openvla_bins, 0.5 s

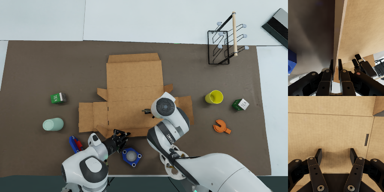R 70 89 870, -3 13 99, 99 -10 4, 60. L -87 216 799, 62 -21 76, -10 -98 -19, 12. Camera 882, 2 -15 -99

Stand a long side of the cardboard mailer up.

128 128 128 128 128 128 175 128 128 128 128 129 128 1
